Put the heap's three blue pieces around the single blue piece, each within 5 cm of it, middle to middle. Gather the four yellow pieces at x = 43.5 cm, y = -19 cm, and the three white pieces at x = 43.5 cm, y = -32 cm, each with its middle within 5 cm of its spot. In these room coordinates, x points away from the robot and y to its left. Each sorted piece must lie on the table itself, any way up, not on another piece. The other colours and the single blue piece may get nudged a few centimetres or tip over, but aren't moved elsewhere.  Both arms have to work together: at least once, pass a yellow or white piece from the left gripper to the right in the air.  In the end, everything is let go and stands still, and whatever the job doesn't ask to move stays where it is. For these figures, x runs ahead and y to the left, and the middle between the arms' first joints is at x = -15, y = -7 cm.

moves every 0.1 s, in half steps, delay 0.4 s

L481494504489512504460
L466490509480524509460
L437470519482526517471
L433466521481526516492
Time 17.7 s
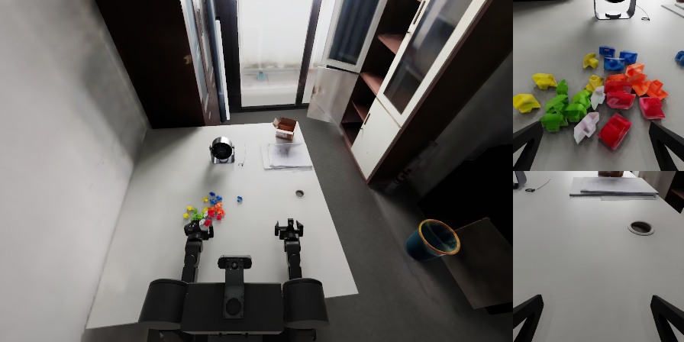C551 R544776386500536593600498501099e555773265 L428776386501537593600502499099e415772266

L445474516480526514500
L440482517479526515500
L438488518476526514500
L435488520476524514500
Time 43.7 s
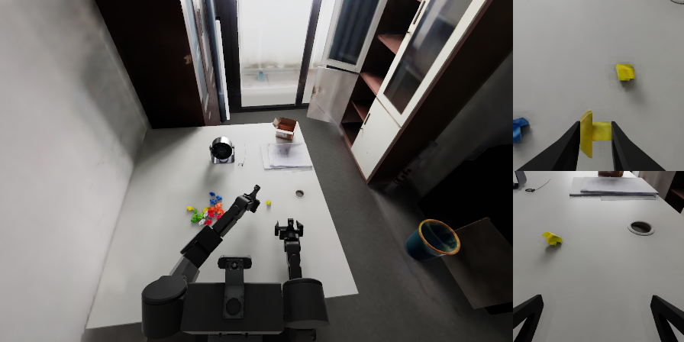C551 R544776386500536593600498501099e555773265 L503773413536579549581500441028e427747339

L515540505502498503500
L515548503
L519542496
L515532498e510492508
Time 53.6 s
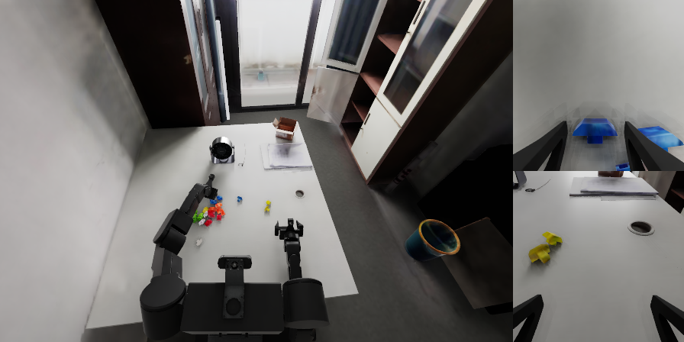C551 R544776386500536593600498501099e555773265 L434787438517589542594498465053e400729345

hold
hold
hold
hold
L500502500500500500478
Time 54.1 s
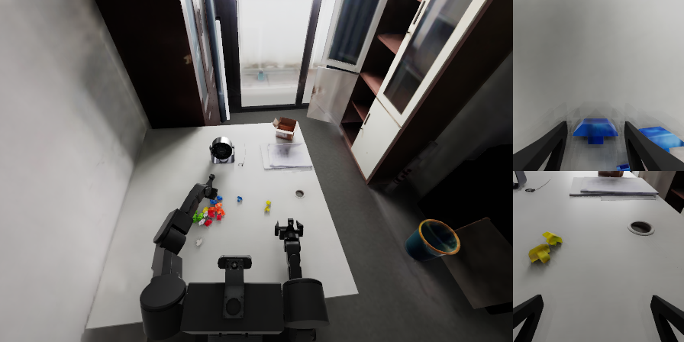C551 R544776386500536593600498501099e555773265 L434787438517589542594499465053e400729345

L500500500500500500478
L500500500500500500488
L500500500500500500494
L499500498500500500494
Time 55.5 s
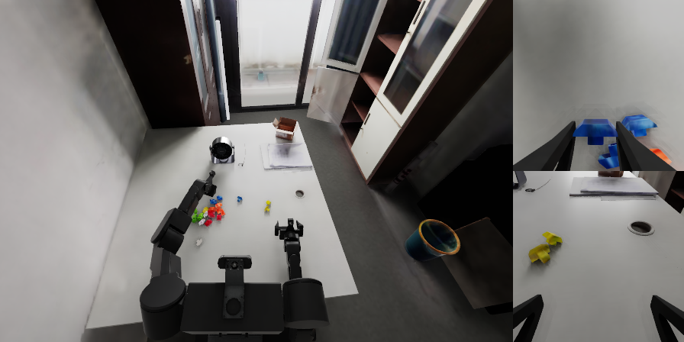C551 R544776386500536593600498501099e555773265 L435776437515590542593501463037e398727344

L495504496
L498504497
L498500497
hold
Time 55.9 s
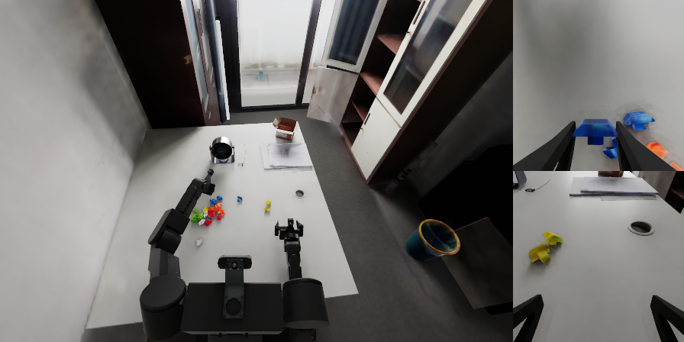C551 R544776386500536593600498501099e555773265 L434774436515589543593502464037e396727343

L496498500
L494500501
L496500500
hold
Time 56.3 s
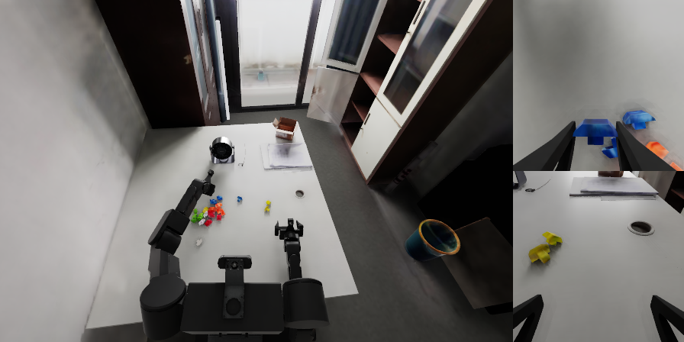C551 R544776386500536593600498501099e555773265 L434774436515589543593501464037e396727343

hold
L528500500499500498506
L556500497499502498500
L586500496
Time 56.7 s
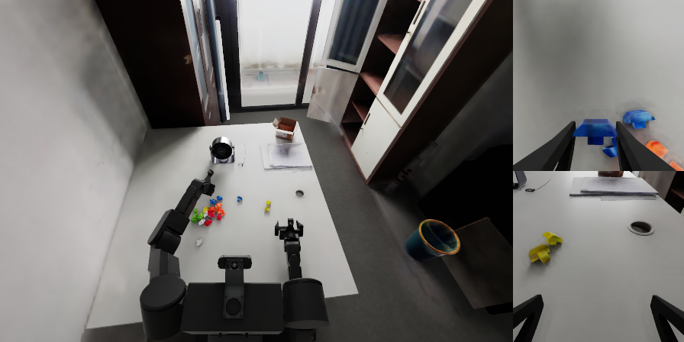C551 R544776386500536593600498501099e555773265 L434774436516589543593501464037e396727343

L611498495502510499500
L612500493503510501500
L598502493501508502500
L593502492501508502500
L595502493501506502500
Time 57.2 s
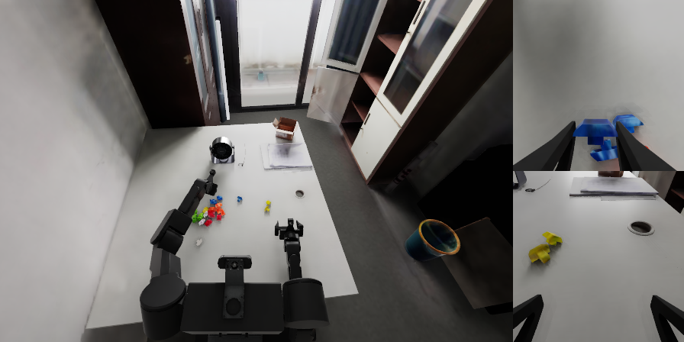C551 R544776386500536593600498501099e555773265 L440774436516589542594499466037e399728344

L596502494501506502500
L595504495501508502500
L587506498501506502500
L554504501
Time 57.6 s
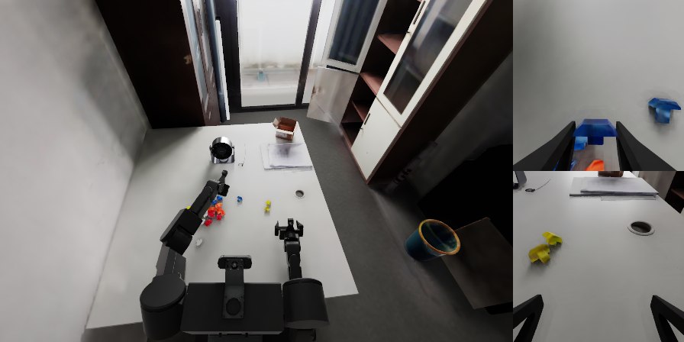C551 R544776386500536593600498501099e555773265 L456774435517589542593499463037e408730347

L539514507
L528524512
L530530508
L532522507500504504500
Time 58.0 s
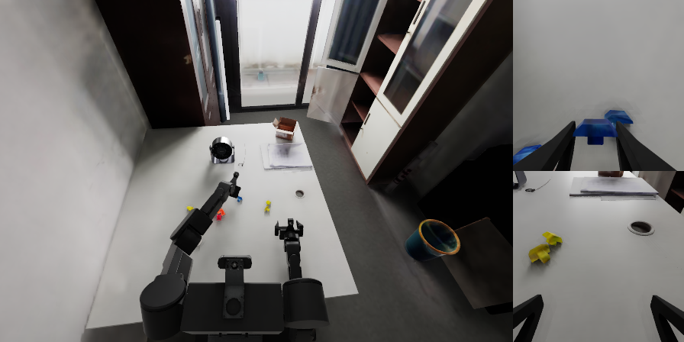C551 R544776386500536593600498501099e555773265 L472776433519589541592498461037e417732349

L527514507500504504500
L518508508e526498505
L513510506e520500502
L514514504
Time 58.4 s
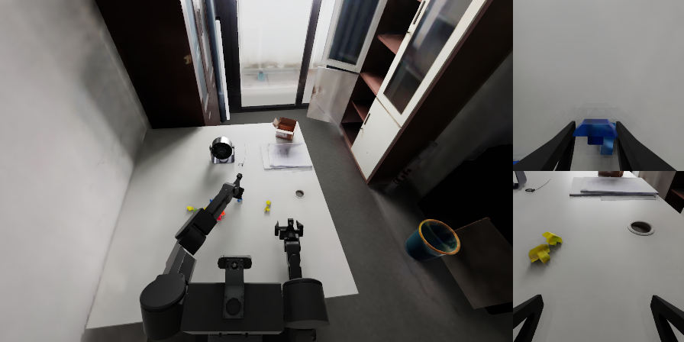C551 R544776386500536593600498501099e555773265 L476782434519589541592498461037e422732350

L512518500
L509524499
L507524496
L507516496
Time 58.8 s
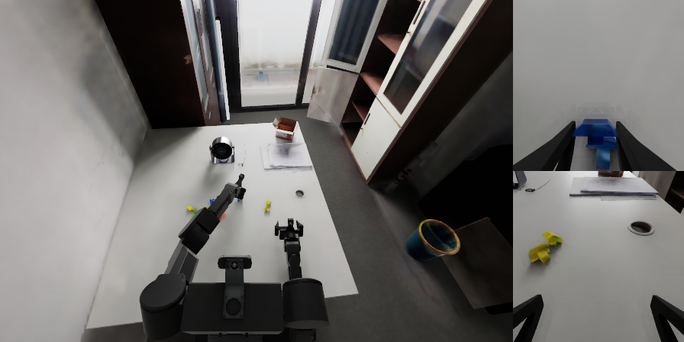C551 R544776386500536593600498501099e555773265 L478783436519589543592500460037e425732351

L515504498
L517502497
L517502497
L517500497
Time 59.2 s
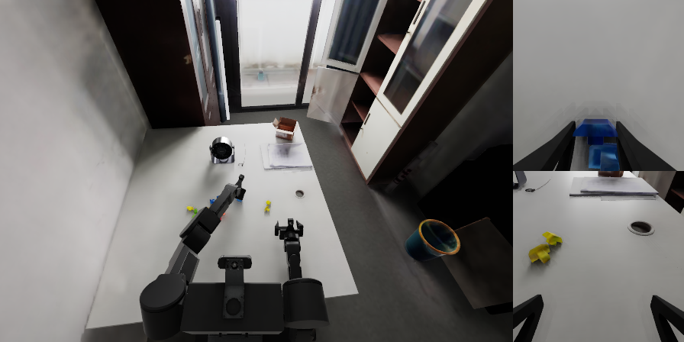C551 R544776386500536593600498501099e555773265 L477786436518589542592500461037e427731351

L512500497
L504500500
hold
hold
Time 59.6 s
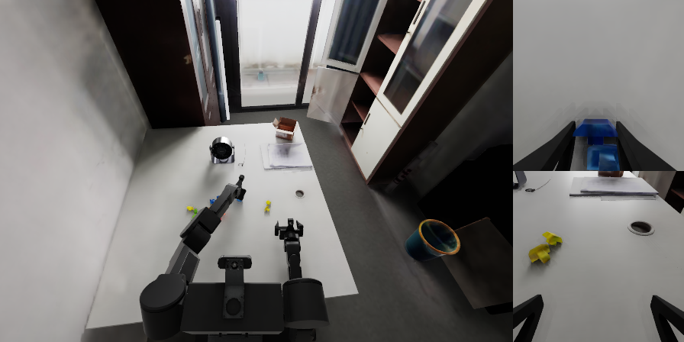C551 R544776386500536593600498501099e555773265 L478786436518589541592500461037e427731351

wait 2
L501498502500500500514
L500498500500500500513
L502500499500500500509
hold
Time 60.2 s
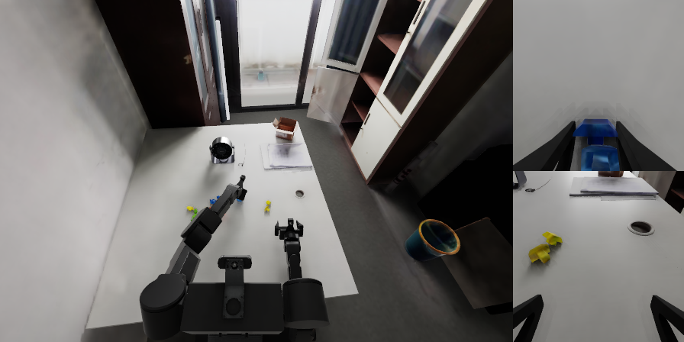C551 R544776386500536593600498501099e555773265 L479787436518589541592500460037e428731351

hold
hold
L502484503
L501470506
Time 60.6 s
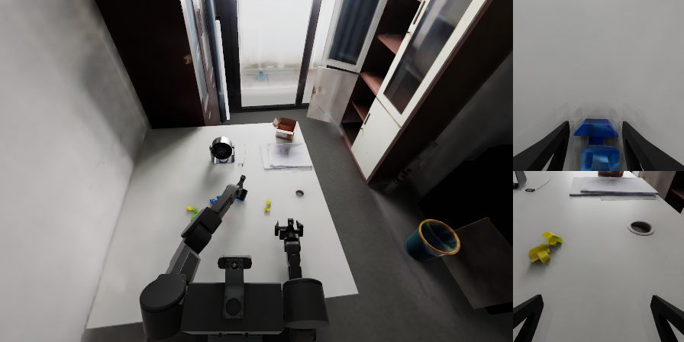C551 R544776386500536593600498501099e555773265 L479787436518589541592500460049e428731351

L496436493
L490402483
L461418486510516497515
L426464485506526499515
L410500485498520501509
L409504484497518502500
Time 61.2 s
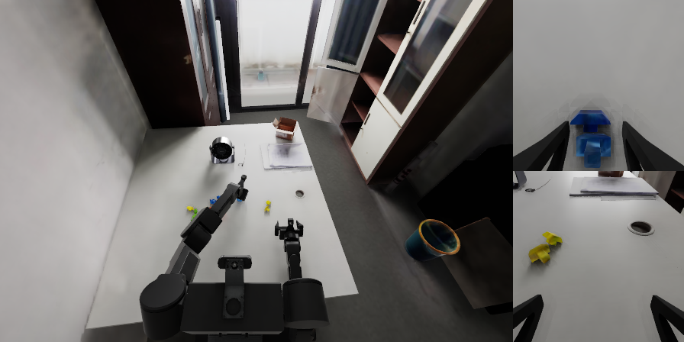C551 R544776386500536593600498501099e555773265 L480781433517591538592500460049e426731351

L424492482497524499500
L429486486500522500500
L415488490498520501500
L416486487498524501500
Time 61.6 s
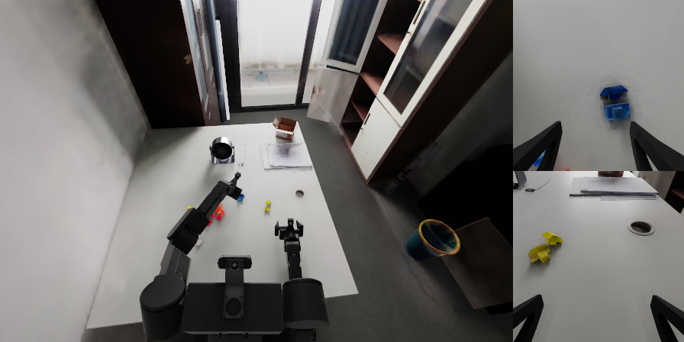C551 R544776386500536593600498501099e555773265 L469773431522590538583503445063e412730349

L418482495499520503500
L415480497499518503500
L414486492499522503500
L414492492499518503500
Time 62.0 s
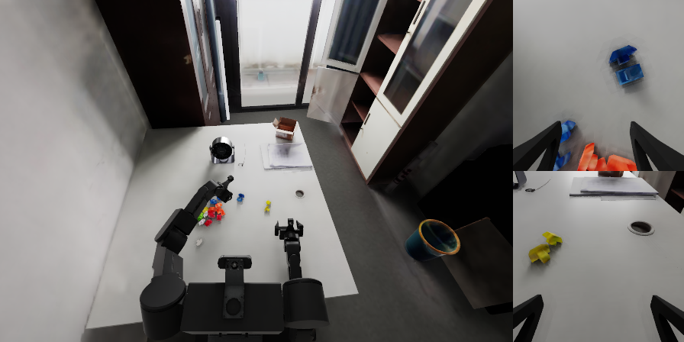C551 R544776386500536593600498501099e555773265 L458773426529591530570502429063e401728346

L407490492497516502500
L411488490497522502500
L414486495498518504500
L406488495499516505500
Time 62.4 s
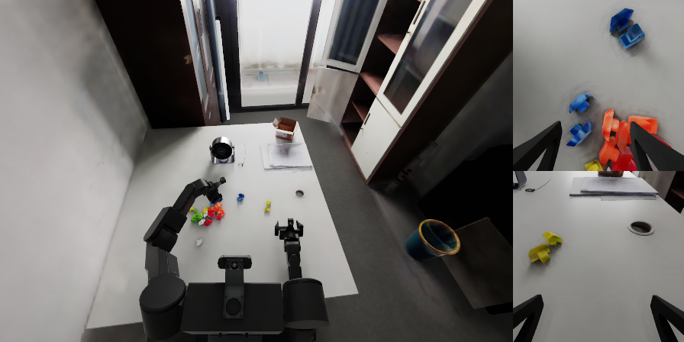C551 R544776386500536593600498501099e555773265 L445771423533591525554503416063e392722344

L407490492498520504500
L407490492498516504500
L406486495498514504500e484458505
L407488487498518504500
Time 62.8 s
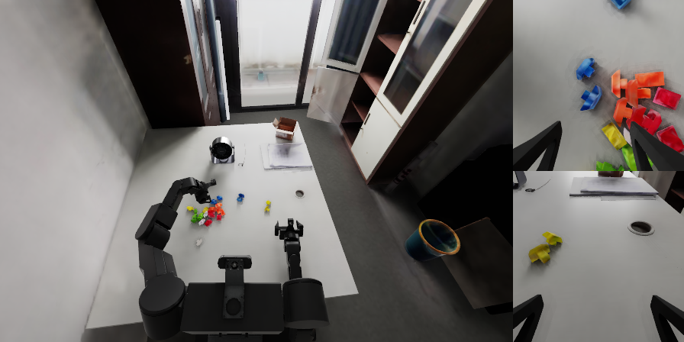C551 R544776386500536593600498501099e555773265 L433769420536592516537502407063e387715344

L420484494497514499500
L425478495500516500500
L431478494500516500500
L435486487500516504500
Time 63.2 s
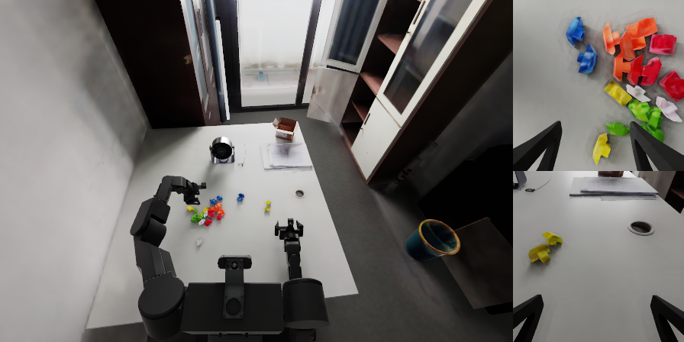C551 R544776386500536593600498501099e555773265 L418769416534594508517502402063e385707346

L438494485498514508500
L460508487499510505500e504468507
L479516496500504504500
L485516495
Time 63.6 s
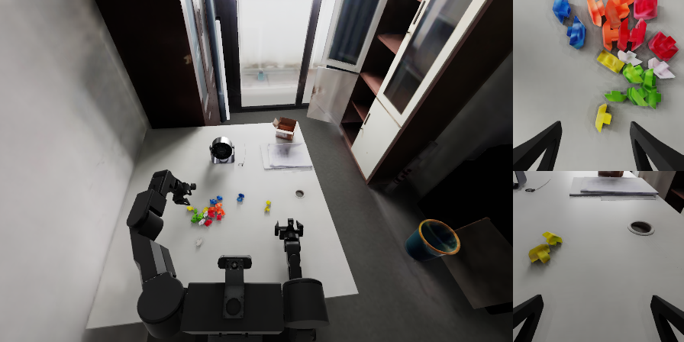C551 R544776386500536593600498501099e555773265 L407767414537593502504501400063e386696349

L486516496501500502500
L488516495
L488522491498500501500
L492524491497502499500e511500507
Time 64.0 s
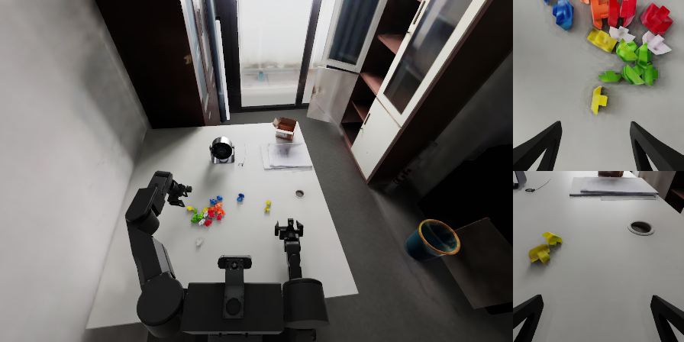C551 R544776386500536593600498501099e555773265 L401769413535594499497500400063e387691351

L488522491e511498507
L488510495
L500496504
L503494505
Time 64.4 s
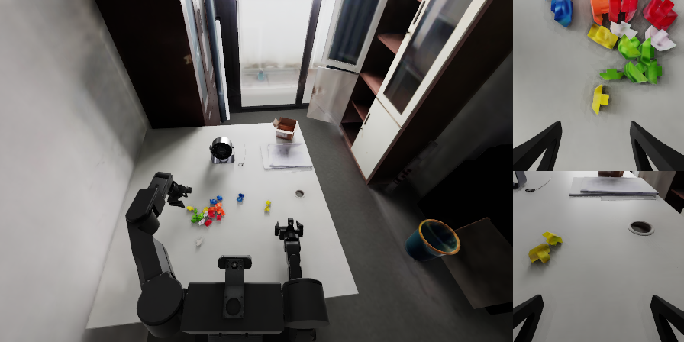C551 R544776386500536593600498501099e555773265 L401771412535594500496501400063e388692351

L504492507
L506492506
L504494507
L503494505
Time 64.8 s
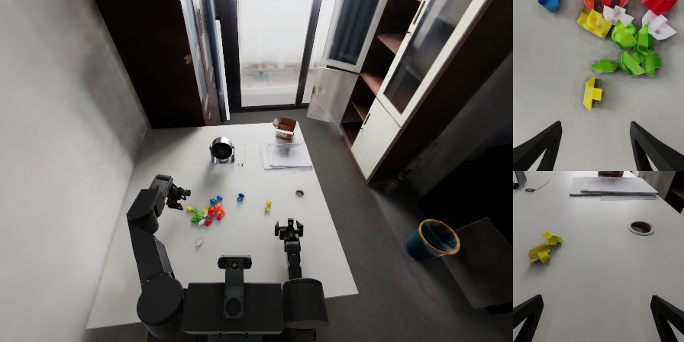C551 R544776386500536593600498501099e555773265 L399774411533594498495499400063e389692351

L499496503
hold
hold
hold
L504508502500502500487
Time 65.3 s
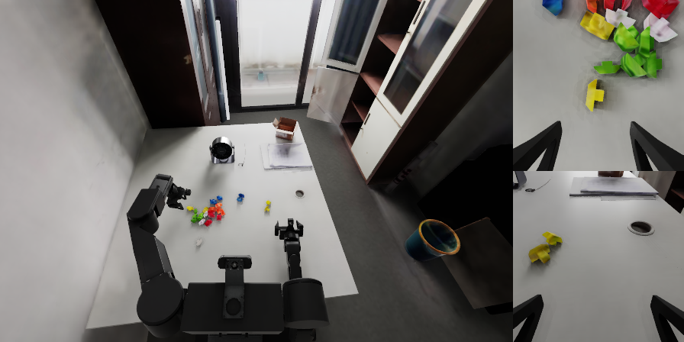C551 R544776386500536593600498501099e555773265 L399774411534594498496500400063e389691352

L508520502500502500487
L512530500499502505492
L512536497
L515548489
L512550488
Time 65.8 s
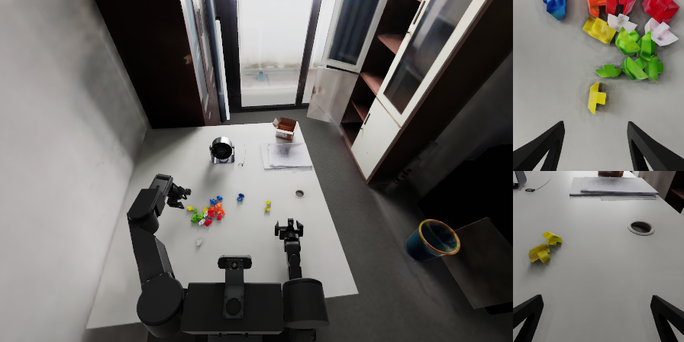C551 R544776386500536593600498501099e555773265 L400774412536593499496501400054e390692352

L512544488
L508536490
L507526491
L505526493
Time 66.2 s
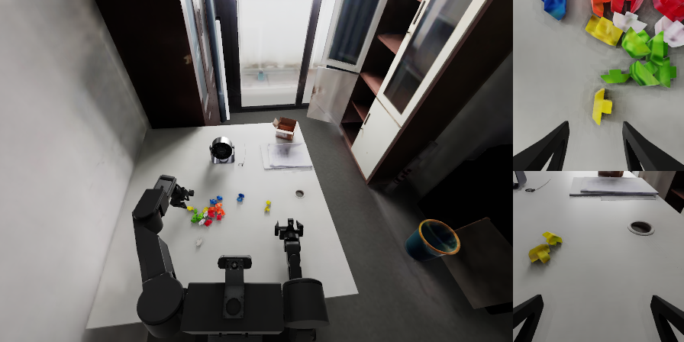C551 R544776386500536593600498501099e555773265 L402778413534594499495501400050e393694353

L506526494
L507530491
L506530490
L500530488
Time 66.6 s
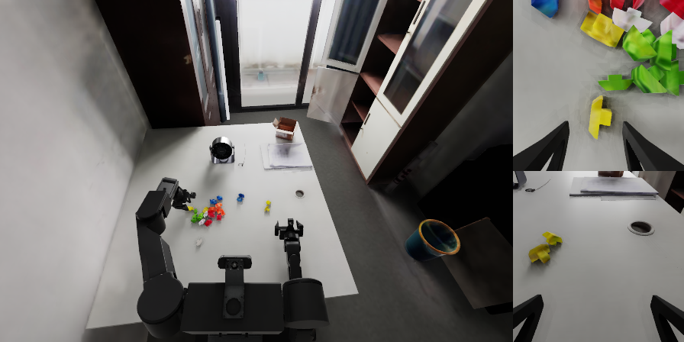C551 R544776386500536593600498501099e555773265 L404782413534594499495501400050e395697354

L497528488
L497524488
L497520488
L496516489
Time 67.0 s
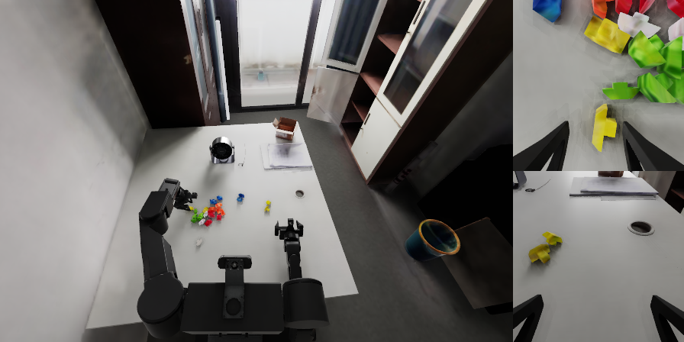C551 R544776386500536593600498501099e555773265 L406785414535594500495502400050e397698355

L497516488
L496516489
L498516489e508504502
L498514492
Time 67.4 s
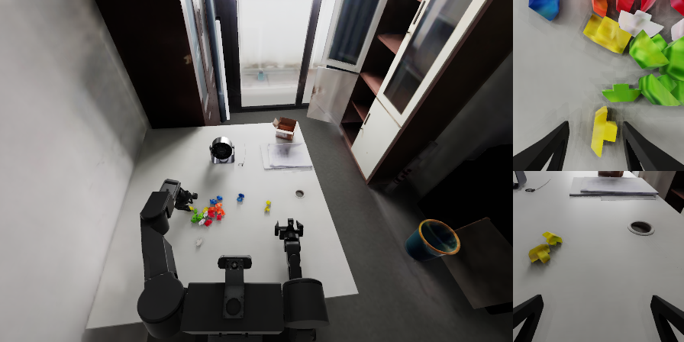C551 R544776386500536593600498501099e555773265 L406786414535594500496502400050e397699355

L500506496
hold
hold
hold
L500500500501502497465
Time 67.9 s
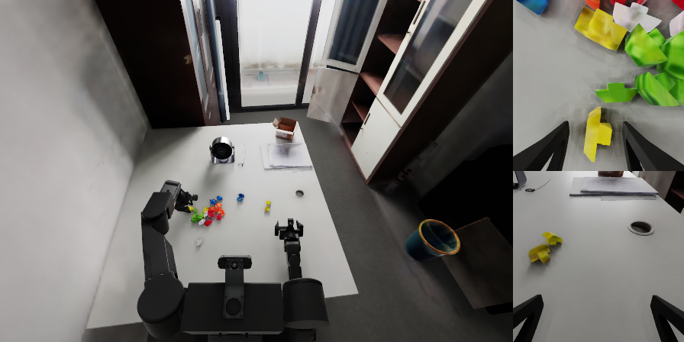C551 R544776386500536593600498501099e555773265 L405788412534594498495500400050e398699355

L500500500501502497465
L495502499499500503478
L497500499501500502495
L500500500500500500495
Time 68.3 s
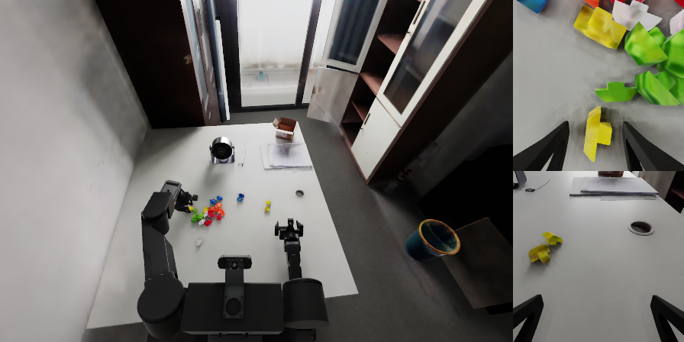C551 R544776386500536593600498501099e555773265 L406788412534594498494500400043e398699355

L502500499499500498495
L493484504500500500505
L485470511
L474434515
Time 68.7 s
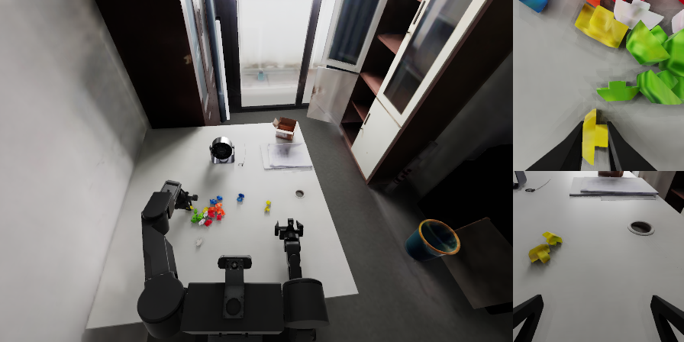C551 R544776386500536593600498501099e555773265 L405788412534594499494501400021e398699355

L464402519
L478420518505500501500
L483464507
L503498498
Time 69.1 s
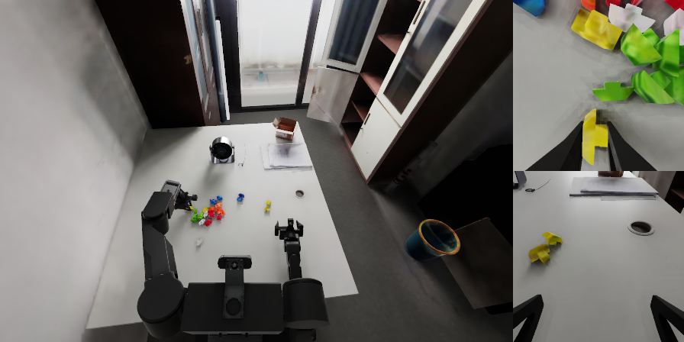C551 R544776386500536593600498501099e555773265 L405786412535594497494499400021e398698355

L505502497
L506500499
L506500499
L503500498
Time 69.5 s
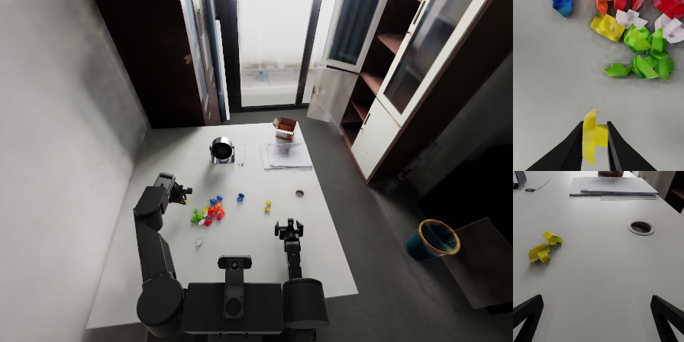C551 R544776386500536593600498501099e555773265 L400774415533594499495501400020e395691355

hold
hold
hold
hold
L530500503501494497500
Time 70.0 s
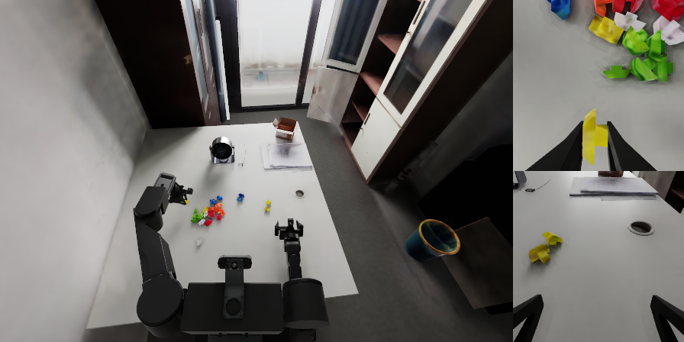C551 R544776386500536593600498501099e555773265 L401775414534594499494501400020e394691355

L560498507503486494500
L587496509505484488500
L576494507505484488500
L567494507505482488500
L564494506504482491500
L567496507504484491500e489532485
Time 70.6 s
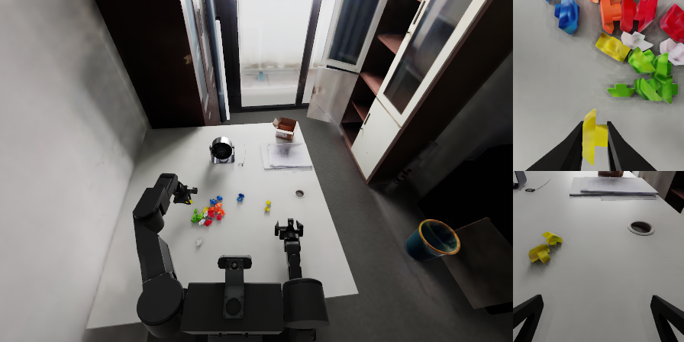C551 R544776386500536593600498501099e555773265 L409775415533594501501501400020e392694353

L569496506505484493500e494526490
L563496505503486498500
L567500500501486495500
L572500504503484494500
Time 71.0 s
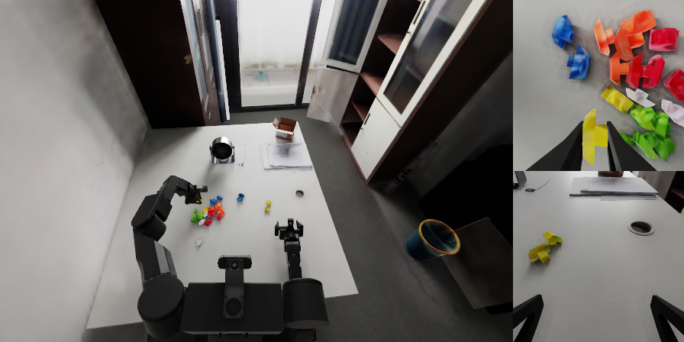C551 R544776386500536593600498501099e555773265 L424775416539592507514502401020e388703349

L579494505505486493500
L592492502504488491500
L597492503503488489500
L596492502503488489500
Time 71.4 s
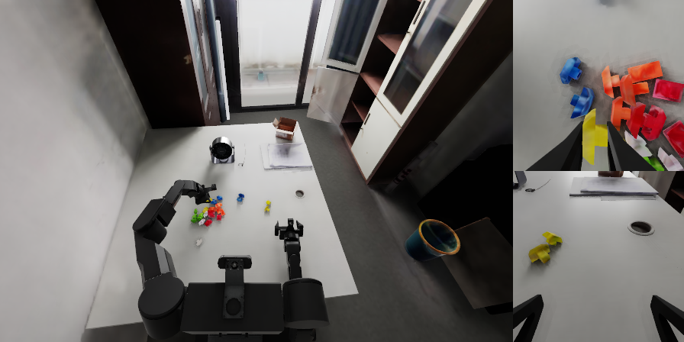C551 R544776386500536593600498501099e555773265 L436775418539591515528504404020e388708348

L590492503504486491500
L589492501504488491500e536540502
L592492502504488491500e541542503
L593494504504486491500
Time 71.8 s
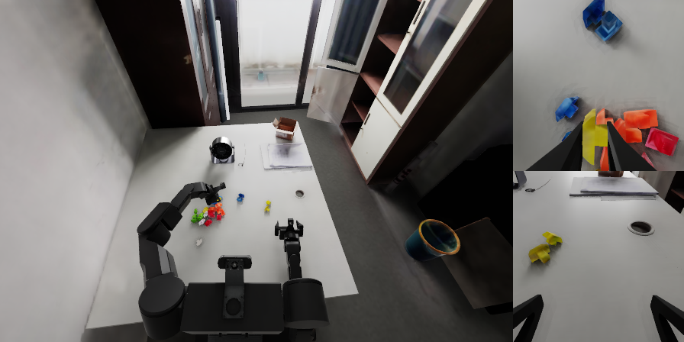C551 R544776386500536593600498501099e555773265 L450775420540589522540505409020e391714347

L586494505503486494500
L583492507503486494500
L585492506503486494500
L584494504503486494500
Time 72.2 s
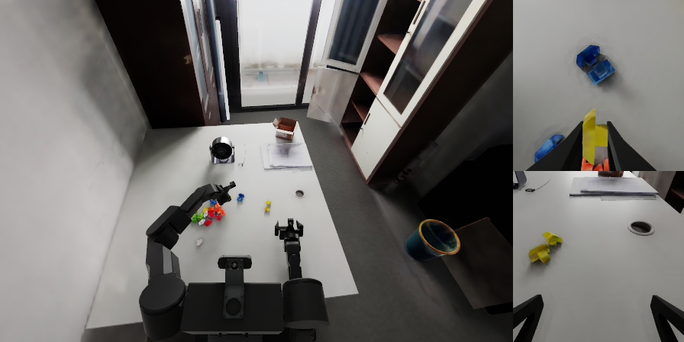C551 R544776386500536593600498501099e555773265 L465775421541586529551505414020e397721348

L585496503503486494500
L584496504503484494500
L582496505503484494500
L580500506503484494500
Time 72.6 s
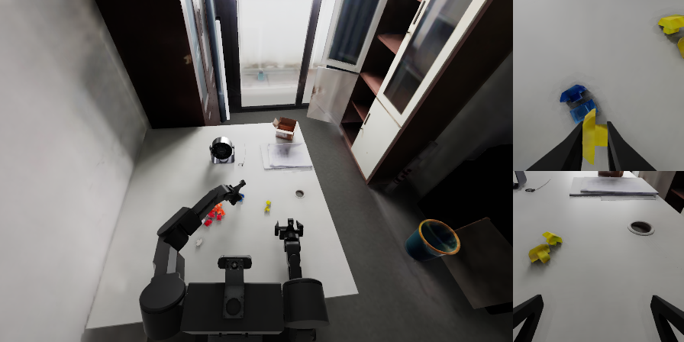C551 R544776386500536593600498501099e555773265 L480774423540584536562504421020e407725350

L577506508503482494500e576524499
L568514509501482495500e575520498
L543516502497490495500
L523526507497492499500
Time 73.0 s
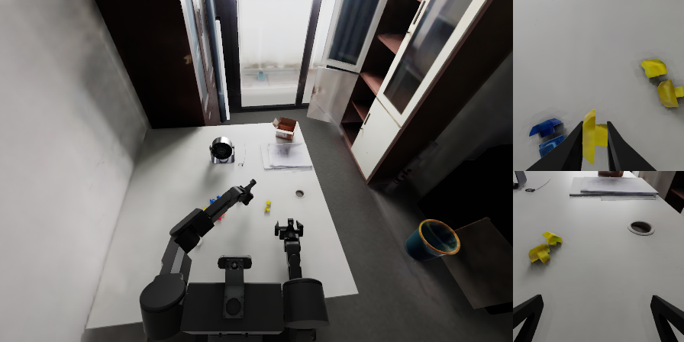C551 R544776386500536593600498501099e555773265 L496773424539582543570503429020e419729351

L509532516500488500500
L506542515498488501500
L519536505497492499500
L516528504498494501500
